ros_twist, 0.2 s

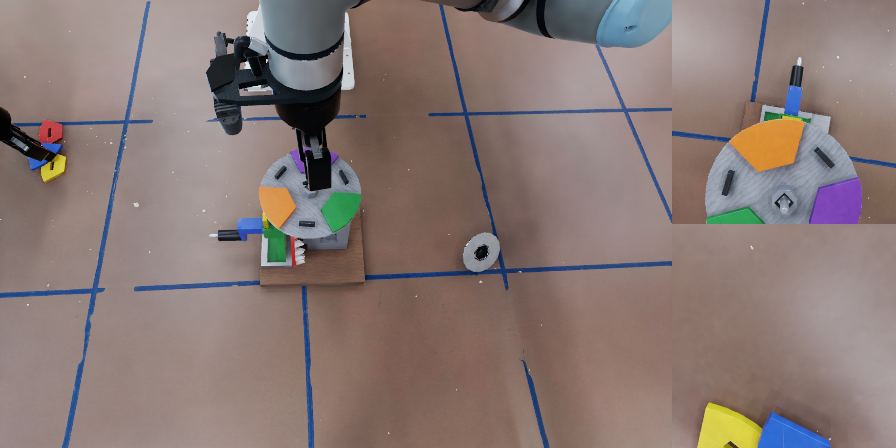R 284 -559 19, -19 17 -97, -65 -76 0, 47. L 527 5 302, 0 1 -100, -99 -13 0, 87. Camera 863 -5 804, -43 7 -90, 7 100 4

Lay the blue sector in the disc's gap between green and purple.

right_twist: {linear: {x: -0.003, y: 0.001, z: 0.000}, angular: {x: 0.00, y: 0.00, z: 0.00}}
right_gripper: {position: 0.008}
left_twist: {linear: {x: 0.000, y: 0.000, z: 0.000}, angular: {x: 0.00, y: 0.00, z: 0.00}}
left_gripper: {position: 0.087}
